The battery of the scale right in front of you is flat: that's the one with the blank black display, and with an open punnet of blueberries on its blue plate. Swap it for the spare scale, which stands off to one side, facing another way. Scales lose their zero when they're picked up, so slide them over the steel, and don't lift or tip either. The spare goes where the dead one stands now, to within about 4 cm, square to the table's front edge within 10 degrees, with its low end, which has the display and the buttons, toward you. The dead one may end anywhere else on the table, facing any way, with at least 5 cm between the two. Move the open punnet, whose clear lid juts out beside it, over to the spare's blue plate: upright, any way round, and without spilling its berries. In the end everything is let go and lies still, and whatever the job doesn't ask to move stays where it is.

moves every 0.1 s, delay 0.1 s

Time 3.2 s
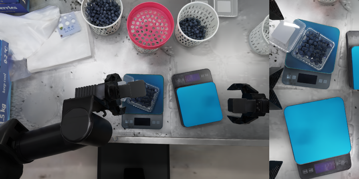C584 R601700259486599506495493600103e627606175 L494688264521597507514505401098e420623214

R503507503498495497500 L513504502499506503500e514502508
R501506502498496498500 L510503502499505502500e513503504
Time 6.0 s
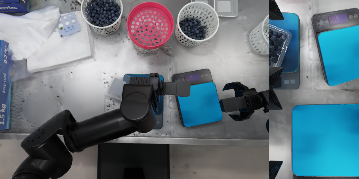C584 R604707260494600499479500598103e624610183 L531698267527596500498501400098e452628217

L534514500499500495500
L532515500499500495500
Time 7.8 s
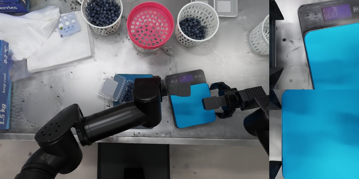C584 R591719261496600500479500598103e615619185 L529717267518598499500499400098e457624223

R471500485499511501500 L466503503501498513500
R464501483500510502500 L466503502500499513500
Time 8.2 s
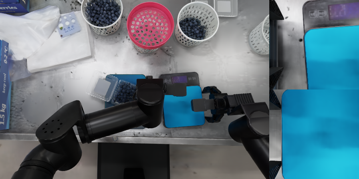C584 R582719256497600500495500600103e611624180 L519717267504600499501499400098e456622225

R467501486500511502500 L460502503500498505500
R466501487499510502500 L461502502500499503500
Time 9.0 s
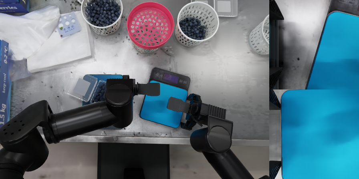C584 R559719248496600502530499595103e593635176 L491718267500600499502499400098e434621223

R465499500500512501500 L460501498
R466500500500511502500 L461502499500500501500
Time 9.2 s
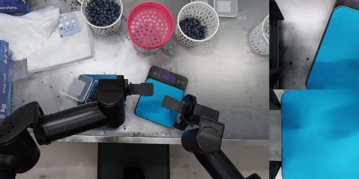C584 R553719248497600502539499592103e587637176 L485717266501600500501500400098e428620222

R472500501500508502500 L461502499
R479499502500507501500 L459501499
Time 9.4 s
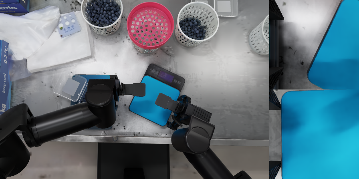C584 R548719248496600502545500590103e582639177 L479718266501600499500499400098e422619220

R482499502500506501500 L461501499500500502500
R494487500 L462501499
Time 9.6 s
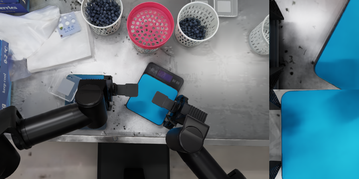C584 R544719249496600502549500587103e579639178 L472718266500600499500499400098e417618219

R506475499500500500500 L462501499500501501500
R514475506500491501489 L464501499
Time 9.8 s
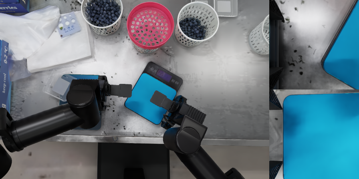C584 R545714248495600502549501587103e581639179 L466718266501600499498499400099e413616217

R515481511500483502489 L469501500
R519487518500482501477 L490492498
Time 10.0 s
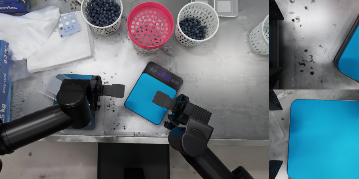C584 R546711249493600500537503593096e587637181 L461718265500600499498499400099e409615216

R518492522500482501482e530486519 L504482497
R519496524500482501474e527485522 L516480494502495498485
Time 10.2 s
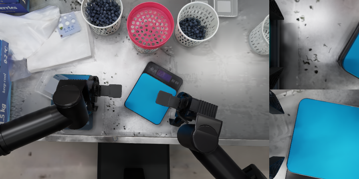C584 R549709252491600498524504597082e592635184 L461715264499600499500499400099e408614215

R520497526501482500481 L523483489504489496485
R518497526500483500474 L526492481504486495471
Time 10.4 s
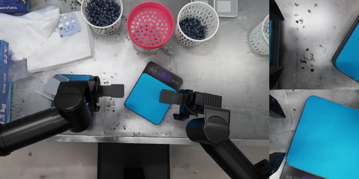C584 R552709257490599496510505599067e597632188 L464711264501600503508503400088e409616214

R518497526500483501481 L529498477503486494478
R518497527500482501474 L528501473502486494469
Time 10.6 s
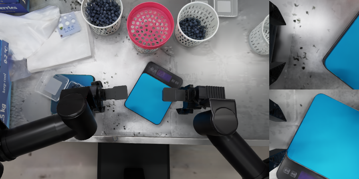C584 R554709261490599494496506600053e600629192 L470710260504600507518506402071e411620210

R518498527500482501481 L528502474502486494478
R511498528500483501474 L528502473502486494469
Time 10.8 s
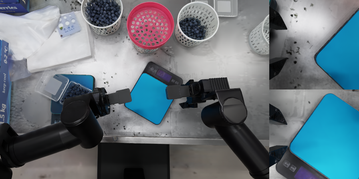C584 R556709266489599492482506598039e601627197 L475710256507599510528508404054e414625205

R506499528500483501482 L528502473503485494478e528534453
R495500526500482501476 L528502473502485494469e539537438
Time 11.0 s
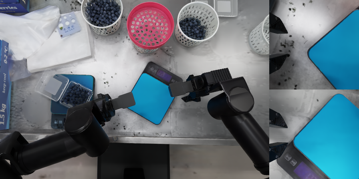C584 R558709271489599490469507595025e601625202 L479709255508598516538511408036e420631197

R488500524500482502483 L530507464500485493478
R490499515500490502489e493492521 L520507471499490495486e531518454
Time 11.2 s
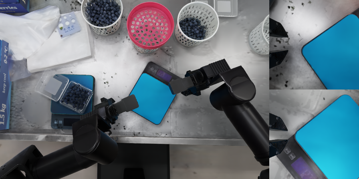C584 R555709275489599488456507590011e599623208 L484709250511598519547512413019e427637187

R493499512500492501489 L517507474498492496481
R491502509500489500492 L514503485501490497484
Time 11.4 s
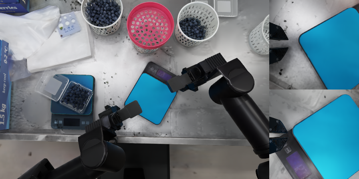C584 R554709277490599487451507587002e597622212 L487710246512597519552510415009e433640179

R488501510500490501500 L516502484501491496492
R491500507500494501500 L510501488500494497500
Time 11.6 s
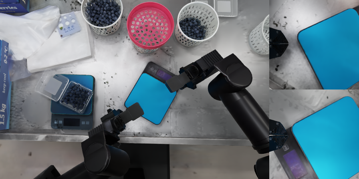C584 R551710278490598486444507583000e595621215 L491710243513597521558510419000e436641174

R494501504500495501500 L508502493500495498500
R493503501500494501500 L508503498501494498500e523501477
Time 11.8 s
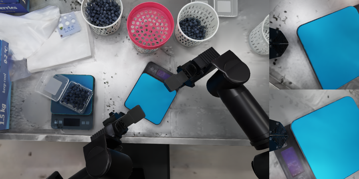C584 R550710279490598485441506581000e593620217 L492710242514597522560510421000e440641170

R493503501500494501500 L508504496501495498500e525501476
R494502501500495501500 L507506492499495499500
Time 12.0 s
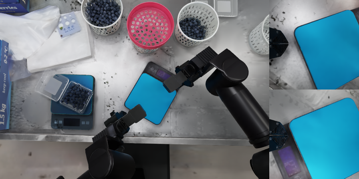C584 R549710279490598484438506578000e592620218 L494711242514596524563510423000e444641167

R496502501500497500500 L505504495500496499500
R496502501500497500500 L504502498500497499500
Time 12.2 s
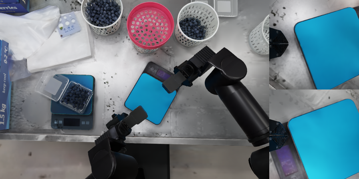C584 R548711279491598484436506576000e591620219 L495711242514596525565510425000e447641164

R495502501500496501500 L504503496500497499500
R495502501500496501500 L504502498500496499500e514498487
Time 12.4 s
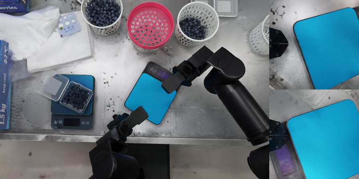C584 R547711279491598483433506574000e590619220 L496712242514596526567510426000e449641162

R497501501 L503502497e512498489
R498500501 L501502497
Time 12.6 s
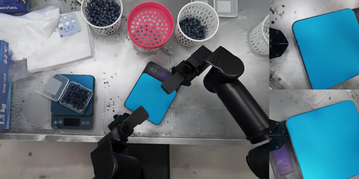C584 R546712279491598483432506573000e590619221 L497712241515596525568509427000e451641161

L498501499
L498501499
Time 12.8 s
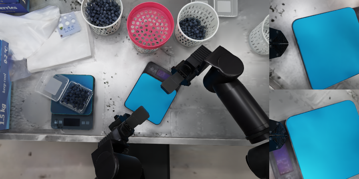C584 R546712279491598483432506573000e590619221 L498712241515596525568509427000e452641160

L498501500
L498501500
hold
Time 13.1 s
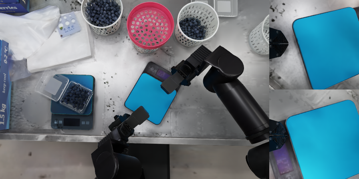C584 R546712279491598483432506573000e590619221 L497712241515596525568509428000e452641160

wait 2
R498500498 L505500508
R497500496 L510500516501499500500
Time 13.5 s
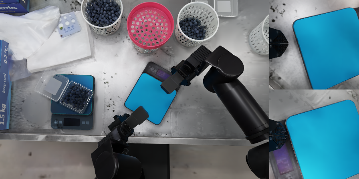C584 R546711279491598484432506573000e590619221 L497713241514596525569509428000e453641161

R499501489500503500500 L503498518500503500500
R502501484500507500500 L494498515497507500500
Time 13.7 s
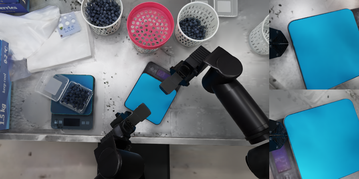C584 R545711278490598485433505574000e591620219 L499713244515596524568508427000e453641165

R502502476500512501500 L482499520496513501500
R500502469500515501500 L477498526496517502500
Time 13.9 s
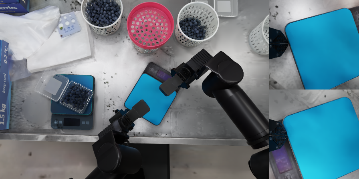C584 R546711276489598487440504580000e594622214 L497713246518597518561503421000e447642171

R495503464500516502500 L474496535498518503500
R492504464500516502500 L477495538499518503500
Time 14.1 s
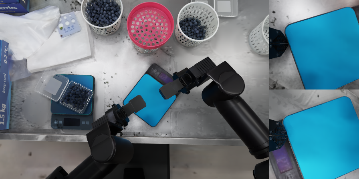C584 R546711271487599490451502587000e598624207 L492713251518598512550501414000e440641180

R488503466500516502500 L482495538499518503500e481491538
R486502467500516503500 L486495538499518503500e487490537
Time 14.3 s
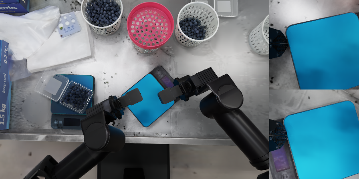C584 R545711266485599493463501593000e600627200 L488713257518598507538500407000e435639187

R483502469500516503500 L492496539499517501500
R482502470500516502500 L496495540500517500500
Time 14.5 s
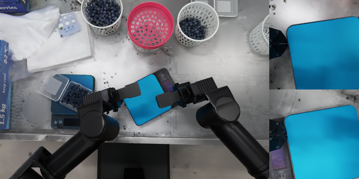C584 R543711261484599496475499597000e600629194 L486713264518598503526499403000e433637194

R478501474501517502500 L500495539500517500500
R477501475501517502500 L504496538499518500500
